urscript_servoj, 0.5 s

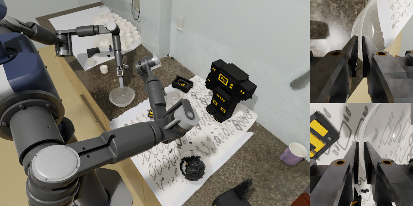R joints -24 93 20 -72 37 92 -24, 563 -39 74, 41 0 -91, 91 -1 41, 7. L joints -126 -62 133 -85 -88 88 -11, 441 223 63, -31 -65 -69, -30 -63 72, 6. Camera 83 -656 933, 38 55 -74, 83 -56 0
servoj([-0.4200, 1.6291, 0.3551, -1.2492, 0.6534, 1.5984, -0.4272]) # right
rq_move(230) # right
servoj([-2.2030, -1.0904, 2.3188, -1.4770, -1.5439, 1.5380, -0.1844]) # left
rq_move(235) # left

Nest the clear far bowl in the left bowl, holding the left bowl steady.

servoj([-0.3993, 1.6262, 0.3710, -1.2640, 0.6714, 1.6222, -0.4279]) # right
rq_move(245) # right
rq_move(248) # left
